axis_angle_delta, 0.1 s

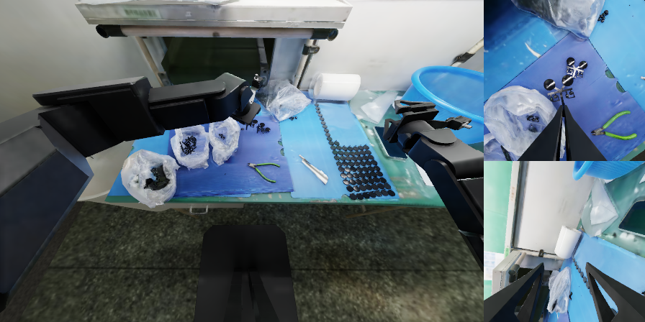R 570 -479 159, 97 -17 -17, -22 -31 -92, 66. L 589 -1 106, 33 -24 -91, -60 -80 -1, 3. Base. Camera 219 23 463, 49 -1 -87, -1 -100 0

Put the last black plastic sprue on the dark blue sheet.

right position: 0.0 0.0 0.0; gripper: 6.6
left position: -2.4 -2.2 -1.8; rotation: -0.61 -0.66 -0.44 1.9; gripper: 0.0
base: 0.0 0.0 0.0
